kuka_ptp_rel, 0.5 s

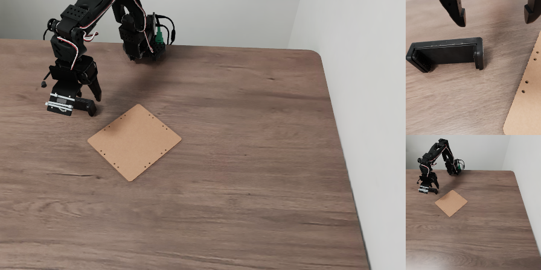R joints 28 6 4 74 105, 194 -98 77, 8 -6 -99, 28 96 -3, 36. Camera 694 138 629, -58 1 -81, 1 100 1

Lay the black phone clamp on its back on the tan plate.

PTP_REL {A1 2.32, A2 27.22, A3 -24.87, A4 13.27, A5 1.28}
GRIP(36.1)
